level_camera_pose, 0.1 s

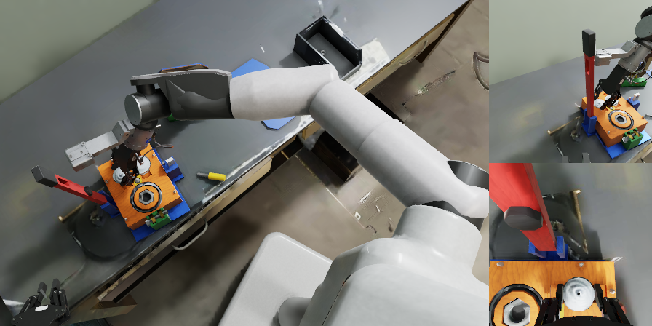R -301 891 272, -43 86 -27, -52 0 86, 40. L -355 734 6, -16 50 85, 98 0 19, 18. Camera 965, 0 95 32, 100 0 0
R425723318457586473448500586040 L411684252484550585598500519018

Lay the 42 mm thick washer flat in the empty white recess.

R425723318456586473448500585055
